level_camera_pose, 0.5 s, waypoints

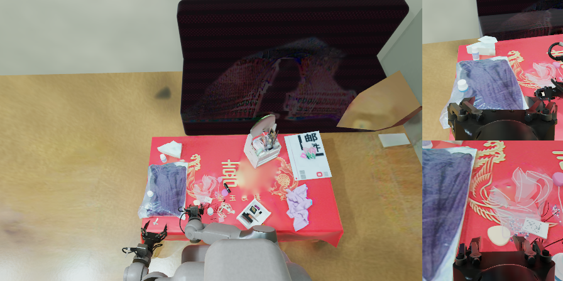R -120 1501 367, -5 79 62, 100 1 7, 56. L -301 1320 230, 12 56 82, 99 2 -15, 88. Camera 1518, -2 88 48, 100 2 0
R470875342495579562600501507056 L425830308512556582599502485088

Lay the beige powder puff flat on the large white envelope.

R470877344495578562600501506028
